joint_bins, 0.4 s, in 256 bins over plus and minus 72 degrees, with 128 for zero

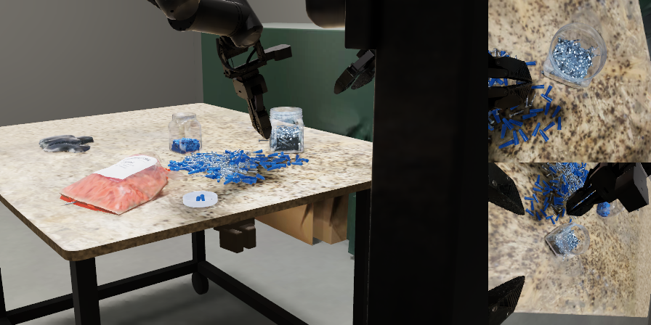R joints 49 -23 -9 -145 -14 49 11, 263 -245 152, 60 23 -76, 35 -94 0, 95. L joints -47 13 -83 -84 -5 50 -48, 372 -87 56, -1 -32 -95, -98 20 -6, 1. Camera -880 826 382, 80 -54 -25, -56 -83 -2

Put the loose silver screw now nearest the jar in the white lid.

128 128 128 128 128 128 128 255 163 149 145 77 129 166 155 0
